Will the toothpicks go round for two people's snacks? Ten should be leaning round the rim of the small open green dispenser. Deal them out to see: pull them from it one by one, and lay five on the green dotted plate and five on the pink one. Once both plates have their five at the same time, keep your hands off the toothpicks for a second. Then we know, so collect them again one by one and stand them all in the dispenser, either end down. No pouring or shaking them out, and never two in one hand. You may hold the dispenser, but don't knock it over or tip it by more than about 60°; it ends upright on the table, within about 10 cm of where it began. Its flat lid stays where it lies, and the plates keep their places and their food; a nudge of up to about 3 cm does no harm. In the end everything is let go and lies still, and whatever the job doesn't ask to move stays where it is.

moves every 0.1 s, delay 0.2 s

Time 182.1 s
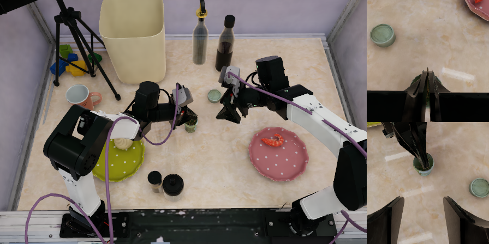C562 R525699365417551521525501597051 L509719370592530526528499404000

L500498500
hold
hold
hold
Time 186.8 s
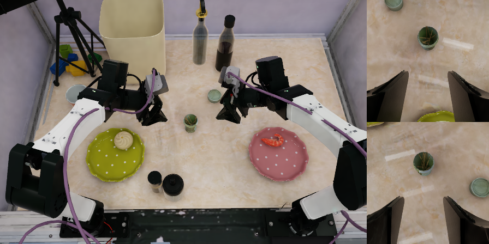C562 R525699365417551521525501597051 L484699363582552523527500404052

done
